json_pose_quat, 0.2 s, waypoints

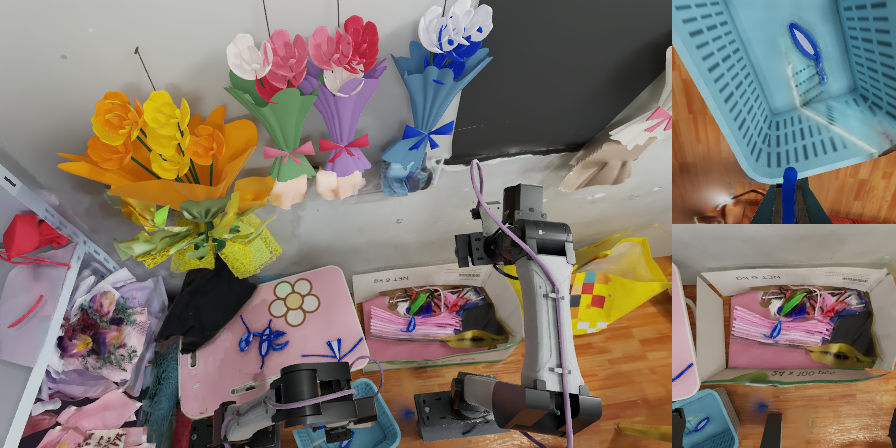R 272 -324 771, 44 -1 -90, -2 -100 0, 90. L 14 34 322, 0 1 -100, -100 -6 0, 5. Camera -93 12 1455, 57 -3 -82, -10 -99 -3
{"right": {"position": [0.272, -0.324, 0.771], "rotation": [0.001, 0.974, -0.012, 0.228], "gripper": 0.090}, "left": {"position": [0.014, 0.034, 0.322], "rotation": [0.003, -0.727, 0.687, 0.005], "gripper": 0.005}}

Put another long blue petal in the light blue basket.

{"left": {"position": [0.003, 0.025, 0.282], "rotation": [0.003, -0.740, 0.673, 0.002], "gripper": 0.000}}
